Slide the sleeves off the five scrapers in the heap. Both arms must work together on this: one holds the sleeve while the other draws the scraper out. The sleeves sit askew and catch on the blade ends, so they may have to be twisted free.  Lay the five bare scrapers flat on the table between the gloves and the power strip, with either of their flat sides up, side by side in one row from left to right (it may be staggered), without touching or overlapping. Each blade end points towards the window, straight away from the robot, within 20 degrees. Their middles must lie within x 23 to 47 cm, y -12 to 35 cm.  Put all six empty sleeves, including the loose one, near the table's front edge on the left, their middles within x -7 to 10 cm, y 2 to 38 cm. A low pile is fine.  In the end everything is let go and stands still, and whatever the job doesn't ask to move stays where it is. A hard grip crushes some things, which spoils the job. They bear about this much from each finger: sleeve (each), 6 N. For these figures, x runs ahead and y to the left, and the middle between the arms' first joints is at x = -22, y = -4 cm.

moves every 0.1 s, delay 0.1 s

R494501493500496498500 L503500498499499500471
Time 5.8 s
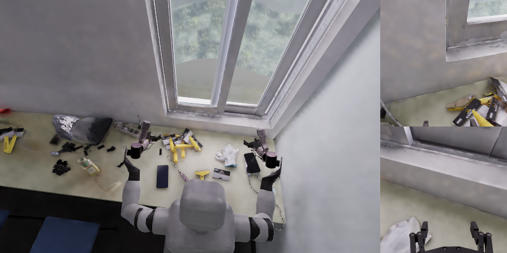C558 R606801410483557580598500520071e601790284 L443803423529557577594499466071e424788296

R487501485499491497500 L506501496498498500471
R481504477499487495500 L509500495498498501481
R479504473499485494500 L510501494498498501500
R486505482499490496500 L507501496
R487505482499490496500 L509502495498498500500
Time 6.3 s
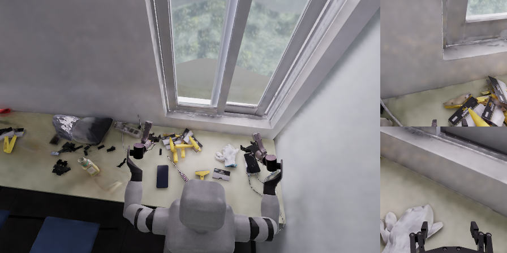C558 R598802402473559576592495538071e607789277 L446803421526559577595498469042e426789296

R480507475499485495500 L511502493497497501500
R486506481499490496500 L511501495
R487508481498490496500 L512501494497498501500
R481509475499485495500 L514502491495496501500
R487507481499489496500 L514499494498498500500
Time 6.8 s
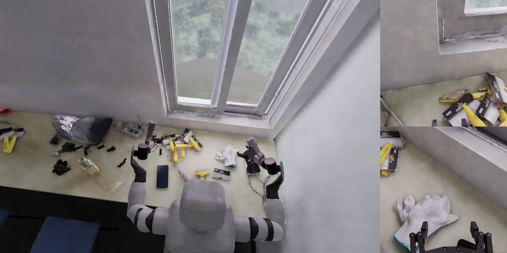C558 R590804392462562568582489557071e613786271 L451804418521564574597498474042e430791296

R487509481499490496500 L514499493498497501500
R481511476499485494500 L517502489495495502500e478490501
R487510481498490496500 L515502491496498501500e475488502
R489511482499490496500 L511502490495496503500e476487505
R484514476499485495500 L517501489495495503500
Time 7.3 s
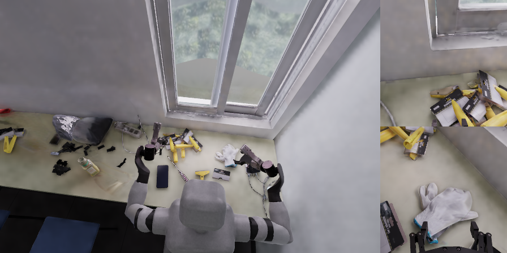C558 R582808382453567558567484572071e618782267 L458804414516568571598497481042e428790297

R488512481499490496500 L514499493497498502500
R489512482499490496500 L514500493498498501500
R485515476499485494500 L514501491497496502500e503499507
R489513482499489496500 L515500493497499501500e499497507
R491512484499491497500e511488498 L509498496498499501500
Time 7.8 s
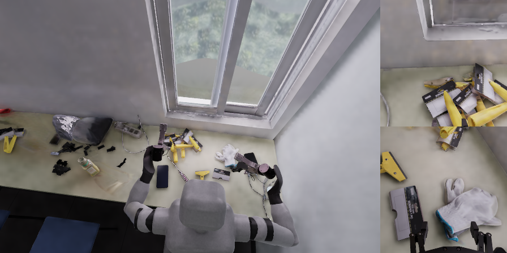C558 R575814373447571547549481585071e621779264 L464805409510573568599498487042e427789299

R490513483499490496500e513486499 L507499496498497501500
R492513483499491495500 L511500496e502499505
R493509488499493497500 L508499497499499500500e493494505
R494508490499494498500 L503499498
R495506492500495498500 L504499499
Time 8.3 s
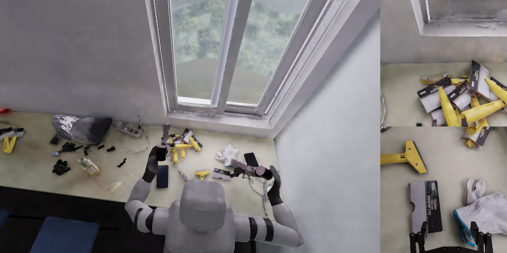C558 R570820366445575538535480592071e625774263 L469805407507575565600499490042e428788302

R497505493500496498500e507491501 L504500498499499500500
R497505493499496499500e508490502 L504500498e487490506
R497505494500497498500 L504499499e480486508
R497504496500497498500 L498499499500499503500
R496504494500496499500 L502500498
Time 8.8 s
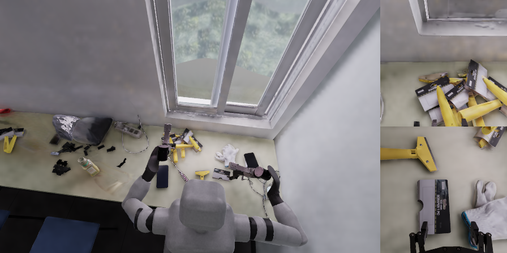C558 R568823362445577533527479594071e628771264 L470805406506576565600499492042e424785304

R498503496 L504500499e488489506
R500502498 Le487489506
R501502499e504495502 L497498501
Re504495502
hold
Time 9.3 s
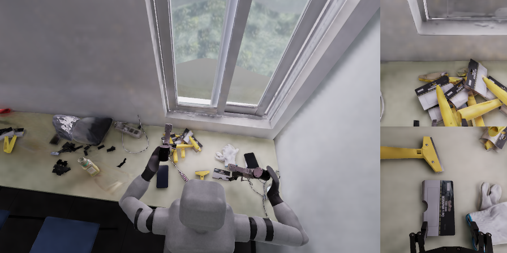C558 R567824361444577531524479595071e628771264 L471805405505576564600500492042e422783305

hold
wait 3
R493504496
R487509493500499500500
R487514492
R490516495
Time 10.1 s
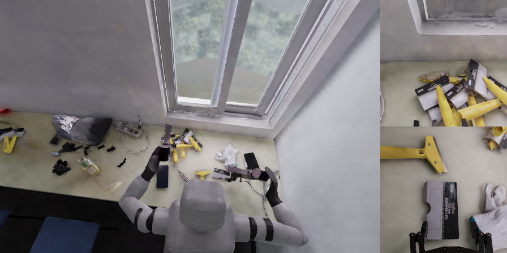C558 R565826359444577531523478595071e628771264 L471805405505576565600500492042e422783305

R494518497
R496518498
R498511499499500500490
R499504499499500500490
R500500500500500500493
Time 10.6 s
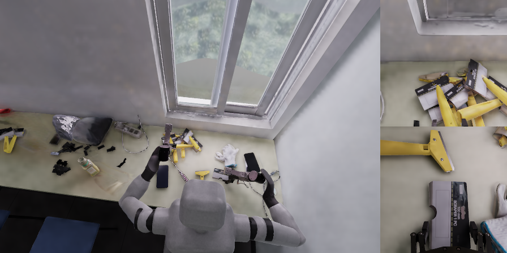C558 R562833359444577531523479595066e626774263 L471805405505576565600500492042e422783305

hold
hold
hold
R501494499
R502488498
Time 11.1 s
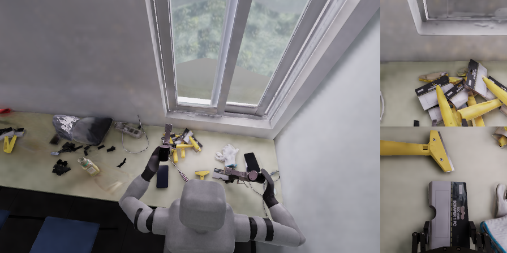C558 R562833359444577531523479595063e626774263 L471805405505576565600500492042e422783305

R504481498
R505479498
R503487499
R501496500
hold
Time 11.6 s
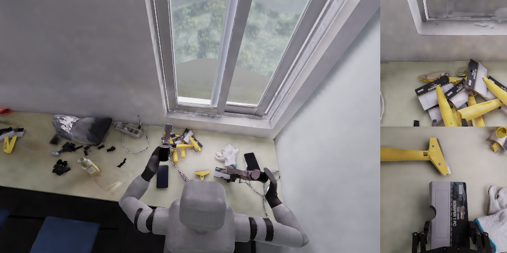C558 R564825358444577531523479595063e628771263 L471805405505576565600500492042e422783305

hold
R492495497 L503501500499499499500
R484491494 L507501501499498499500
R475486491500498500500 L511501502499497499500e499493511
R470484490 L513501502499497498500e496490512
R478488494 L505499503
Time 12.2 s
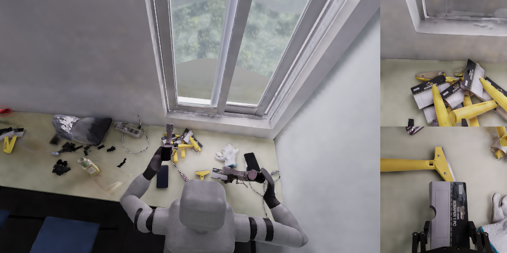C558 R557822355444578530523480595063e628771263 L474805406504577564600498496042e423782308

R476490493 L507500502500498500500
R471491491 L509501502500497499500
R467490490501498501500 L512501501500498499500e501495510
R467493490 L511501502499497499500e501493511
R465495489 L511500503499497499500
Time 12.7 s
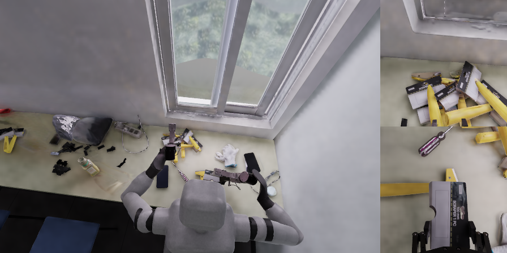C558 R544818351444578529522480596063e624775266 L479805406502577563600497500042e423780312

R465496488501498501500 L514501503500497499500
R465497488 L516501502499496499500e487471524
R464498489 L513500504499496500500e486464528
R464498488500498501500 L509497507501496501500e495471523
R465498488 L514499504500496499500
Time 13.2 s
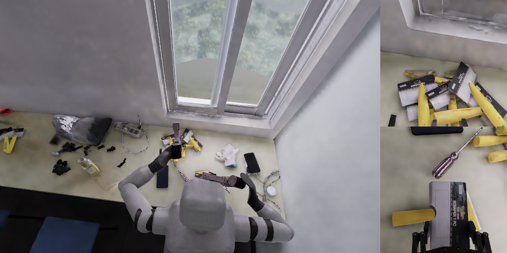C558 R527818345444578528520480596063e618782270 L486806407500578562600494508042e421769322

R465498488 L516500504500496499500
R465498487501498501500 L516499504500496499500
R467500483 L519501503500496499500
R469502479 L519500504500495499500
R472503479500498501500 L518501502500496499500e513477519
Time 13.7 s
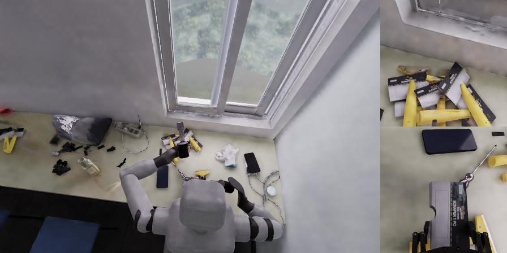C558 R512818339443577528519479596063e610787274 L493807408498579561598491516042e424759332

R478506474 L518500503500496499500
R483509471e489508479 L521502502500495499500
R487508472e490507479 L518502501500496499500e517484514
R489510473498498501500 L519502501500496499500
R492512476 L521503501500494498500
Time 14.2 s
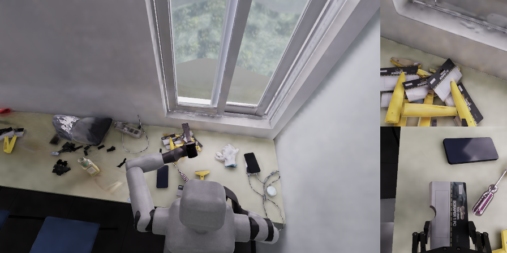C558 R502822326442577527517479596063e604791267 L503808408494580559596488526042e433749340

R495509483 L517502499500497498500
R497511489e495501483 L515502500500497499500
R499513493e494501482 L516504499499495498500e519492508
R498511492 L515502499
R499510498 L511501500501498500500
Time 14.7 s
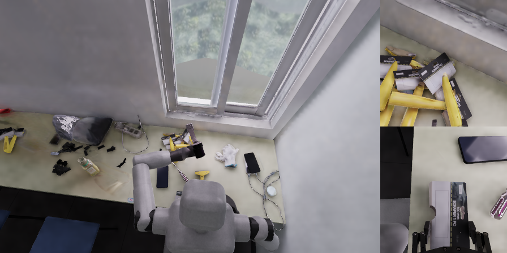C558 R499827320442577526516479597063e603791260 L511810407492581557593486534042e441746344

R499510501 L510503499500498499500
R500510500 L511502499499498499500
R500508499 L508502500
R500504500500500500508 L508501499500499499500
R500501500500500500508e496501494 L507502499500498499500
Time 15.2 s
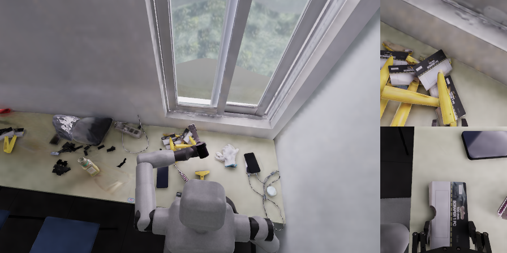C558 R499832319442577526516479597064e602791257 L516811406491582557592485537042e447745345

R500500501500500500506e495501493 L508503499
L507502499500499500500
L504501499
hold
hold
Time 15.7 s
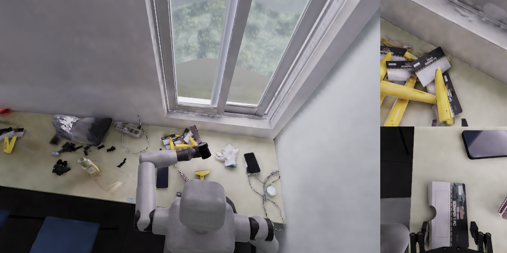C558 R499832319442577526516479597070e601792255 L518812406490582557591484539042e450745346

hold
R502490501 L499508505500496498500
R505481502 L496516509499493497500
R508474507504499500500 L494523510499492497500
R510474509506499500500 L495523511499492496500
R507483506504499500500 L497516507499495497500
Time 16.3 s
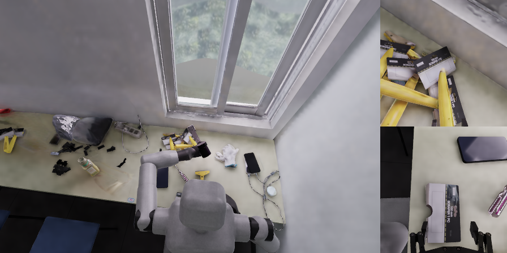C558 R501825320442576527515477596070e603791257 L516818410488583555586481548042e452748345

R506490510507498499500 L498511505499497499500
R507492513511497499500e505496493 L500510505
R507492512511497500500e506496491 L500510505
R505497505506499500500 L500507503500499499500
R504498506506499499500 L500506502e501510497
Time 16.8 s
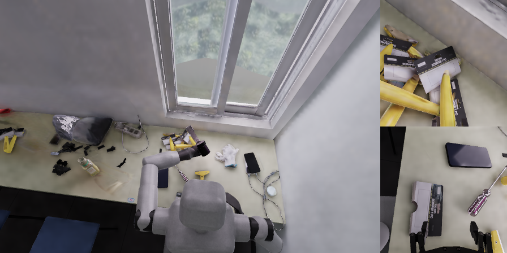C558 R504820325441572535511464593070e606789257 L515823413487583554583480552042e454751344

R503497506506498500500 L501506502e502510497
R503497506506498500500 L501508501
R504498506506499499500 L501506503
R504498506506499499500 L500505504
R503498505505498500500 L500505503
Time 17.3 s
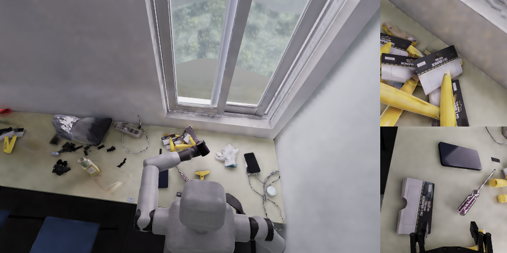C558 R505818329440568542509454588070e608788256 L515826414486583554583480553042e454754343

R503500503503499500500 L501503502
R503501501 L502502500500501500460
R501502499 L502501500500501500460
L501501500500501500471
L501501500500501500473
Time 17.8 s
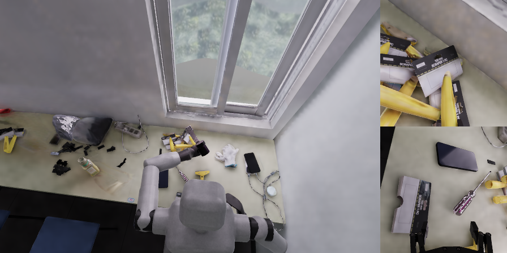C558 R506818330439566544508450586070e610786256 L515827415486583554583480552027e455754343

L501500500500500500473
L501500500500500500473
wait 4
R504496509508498500500 L500493500
R507493517516496500500 L500486500
R510495520518495499500 L499476500500501499490
R509496520518495499500 L497471500501502499490
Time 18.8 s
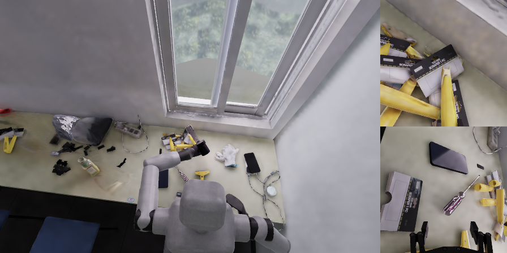C558 R507815335437559551505437578070e613784255 L515824414487584553583480552027e453753343

R509495521518496499500 L491474492500508499490
R509496520518496499500 L487480484499515499490
R509496521518495499474 L481487480499518498490
R510497522518495498474 L481490479499518498490e450498484
R510497524518496499483 L480492477499518498490e453498481
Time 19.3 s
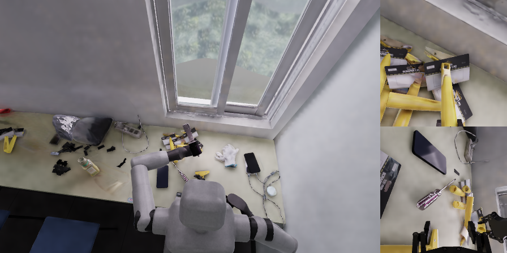C558 R511812345433540562498415552055e619779256 L510815407501585553592479532027e437748342

R509498523518496499500 L481494477499519497490
R509499523519496499500 L479494477498519498490
R508499523518495499500 L479494477498518498490
R508500523518495499500 L480493477499518498490
R507499524519496499500 L479493477499518499490e467495472
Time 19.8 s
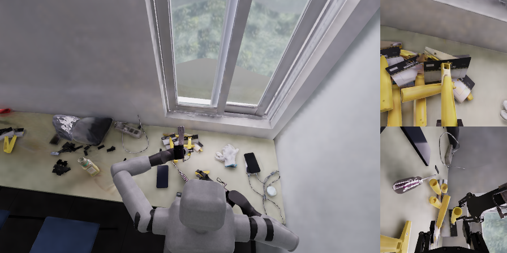C558 R515810356427518566493402519045e621779260 L502812395523586546597475498027e415745331

R504500515510498500500 L479493478499518499490e470496471
R501500506 L480494477498518497490
R499498501 L480494477498518498490
R499499501 L479493478499517499490
R499498501 L480492478499518498490
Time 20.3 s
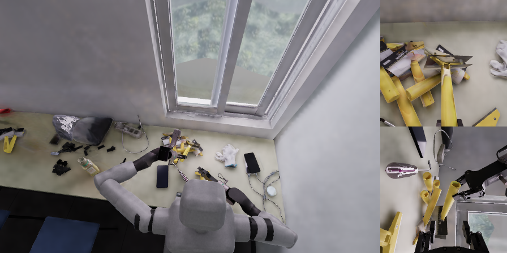C558 R517811361426511566492401507045e620780263 L492810382540586532589471465027e401741318

L480493478499518498490
L480493479499517498490
L482493480499516498490
L487494489499509499490
L489495492499507499490
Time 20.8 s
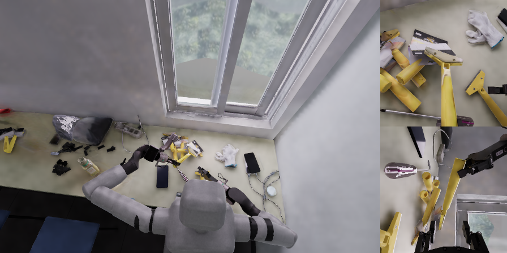C558 R517810361426510566492401507045e620780263 L484807370551585514573467440027e394736308

L490495490500509499490
L490496491500508499490
L492497493500507499490
L494498496500504500490
L495498497500502500490
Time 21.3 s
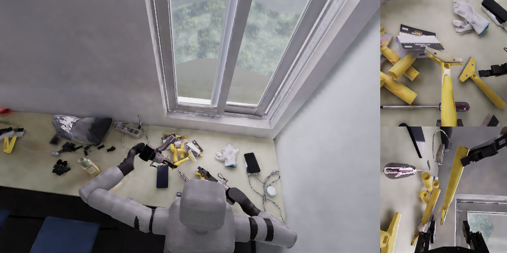C558 R517810361426510566492401507045e620780263 L480805366554584506563465430027e392735305

L496498496500503500490
L495498495499504500490
L495498494499505499490
L494498495500504499490
L496498498
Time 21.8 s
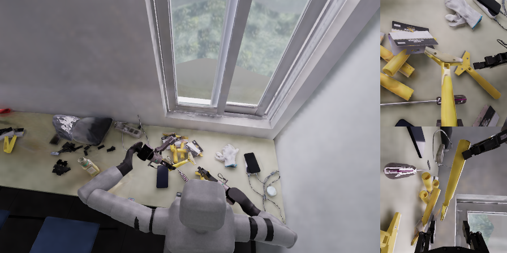C558 R517810361426510566492401507045e620780263 L478805363554584501557464426027e391734304

L499499501e500494500
Le500495502
L499498502
L500498501
hold
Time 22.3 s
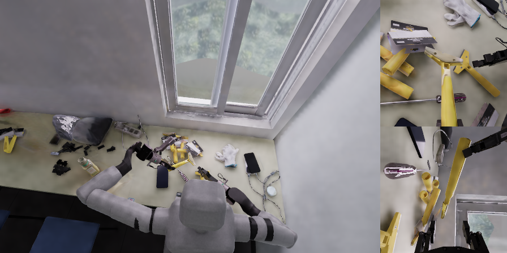C558 R517810361426510566492401507045e620780264 L477805362554584501556464425027e391732303

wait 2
R501500507496499495500 L496500504500498500490
R502500514493498491500 L493500507501496500490
R505495521493498490500 L488500512501494500490
R505496522491497489500 L486500514501492500490
R505495523491497488500 L482499519502489500490
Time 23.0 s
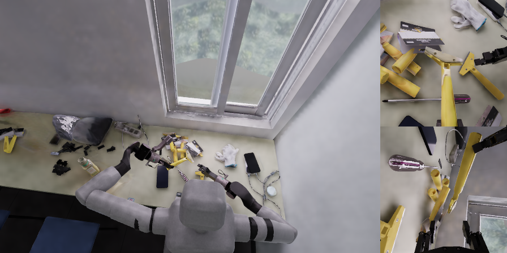C558 R518811366426528561480404519045e621779269 L474804366554584505561465429027e391732302

R506494524492497488500 L479499521502488499490
R504494523492498489500 L475500524503486499490
R504496524492498489500 L473500526503485500490
R501496516496498493500 L482500516501491500490
R501497516496499493500 L482500517501490499490
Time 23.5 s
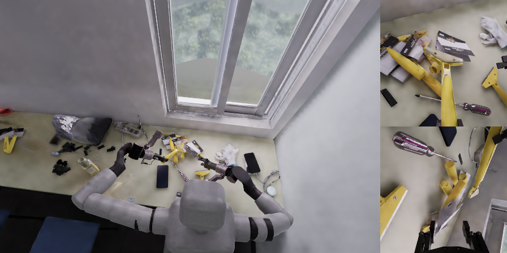C558 R520811376431552551460414533045e619778284 L463804377552583520575467443027e389732298

R502503516491498491500 L478500523502487499490
R501498515495499494500 L480501519502490500490
R501499516495499493500 L483502519502489499490
R501505516491498490500 L479504524502486499490
R500500516495498493500 L482504518502490500490
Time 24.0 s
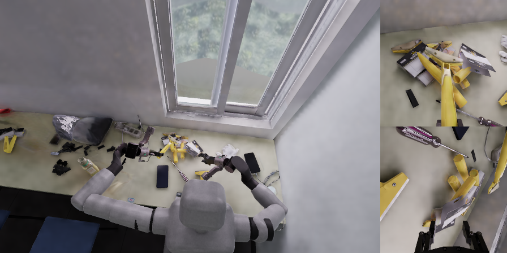C558 R521812382438567541448426543045e614777296 L455805387549581533584467458027e389732297

R500501516495498492507 L485506518502490500490
R501507516491498489507 L483509523502487499490
R498504522490498489505 L481513526502486500490
R498505522490498488500 L483515526501486500490
R498506521491497488500e476472540 L486516525501486499490
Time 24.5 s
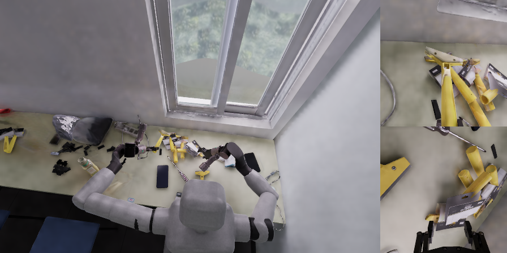C558 R521815390450583526434444551051e605772312 L445808400540579547592467477027e390733299

R498506519492497490500e479468536 L488516523502488499490
R503504516495499492500 L492512513501493500490
R501504513495499493500 L494510510500494500490
R499507511494499492500 L494509512501493500490
R498506511495499493500e481475520 L495509511501494500490
